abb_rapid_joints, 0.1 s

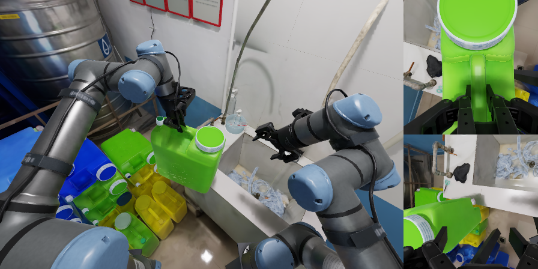R joints -69 -49 -108 -86 100 63, 303 -285 449, 36 31 -88, -57 -67 -47, 88. L joints -102 -91 -71 -109 77 103, 425 15 445, -7 -22 -97, -90 44 -4, 23. Camera -56 -39 939, 66 -4 -75, -5 -100 1
T_ROB_R: MoveAbsJ [-69.1,-49.3,-108.0,-85.6,99.6,63.3], vmax, fine, tool0;
T_ROB_R: g_MoveTo 87.6;
T_ROB_L: MoveAbsJ [-102.5,-91.3,-71.0,-108.7,76.9,102.9], vmax, fine, tool0;
T_ROB_L: g_MoveTo 23.3;

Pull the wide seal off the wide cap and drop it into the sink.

T_ROB_R: MoveAbsJ [-67.5,-48.5,-109.1,-84.1,100.7,69.5], vmax, fine, tool0;
T_ROB_L: MoveAbsJ [-109.4,-96.9,-66.3,-109.8,77.2,111.6], vmax, fine, tool0;
T_ROB_L: g_MoveTo 0.2;
